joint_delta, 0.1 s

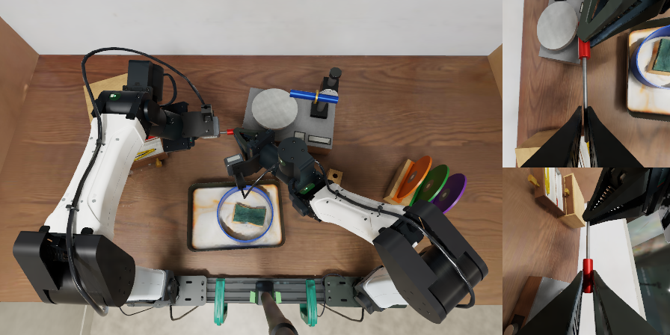R joints 38 99 43 45 -9 -82, 366 69 184, 67 72 -19, 26 2 97, 14. L joints -3 95 83 -59 23 83, 365 169 187, 27 -40 -88, -96 -7 -26, 9. Camera 64 35 786, 34 0 -94, 0 -100 0

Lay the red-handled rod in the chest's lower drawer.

R500500500500499499486 L501496496504503500491
